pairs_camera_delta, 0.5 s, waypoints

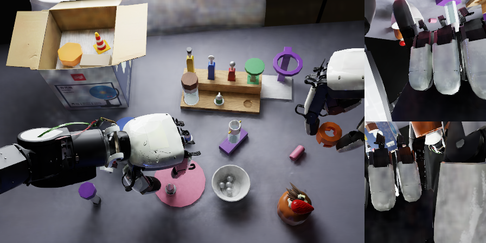R 230 24 612, -50 86 13, 79 51 -34, 32, tips 40 99 68, 43 42 73, 22 73 5, 37 71 -9, 48 71 -25. L -28 105 703, 40 85 34, 88 -46 12, 23, tips 45 -95 69, 44 -47 72, 22 -72 11, 34 -72 -3, 47 -70 -18. Camera 712, -8 -47 -88

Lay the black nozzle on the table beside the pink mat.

R: position x=+0 y=+0 z=+0 grip=-9 thumb thumb_x=+0 thumb_y=+0 thumb_z=+0 little little_x=+0 little_y=+0 little_z=+0 | L: position x=+11 y=-47 z=-20 rotation rx=+6.1 ry=+3.7 rz=+12.0 grip=+7 thumb thumb_x=+0 thumb_y=+0 thumb_z=+0 index index_x=+0 index_y=+0 index_z=+0 ring ring_x=+0 ring_y=+0 ring_z=+0
